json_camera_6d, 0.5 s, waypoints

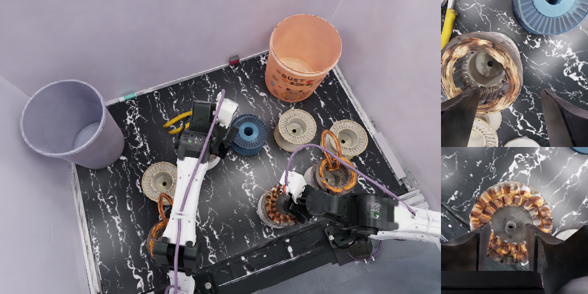R 198 157 838, -61 -8 79, 46 -84 28, 39. L -20 -20 886, 27 -18 95, 87 47 -16, 73. Camera 1045, 0 -31 -95
{"right": {"position": [0.198, 0.157, 0.838], "rotation": [-0.638, -0.534, -0.554, 0.465, -0.841, 0.276], "gripper": 0.039}, "left": {"position": [-0.020, -0.020, 0.886], "rotation": [0.420, -0.862, -0.284, 0.866, 0.474, -0.159], "gripper": 0.073}}

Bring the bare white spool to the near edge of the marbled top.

{"right": {"position": [0.197, 0.157, 0.839], "rotation": [-0.634, -0.537, -0.557, 0.466, -0.840, 0.278], "gripper": 0.040}, "left": {"position": [-0.021, -0.009, 0.928], "rotation": [0.437, -0.874, -0.213, 0.868, 0.472, -0.155], "gripper": 0.073}}
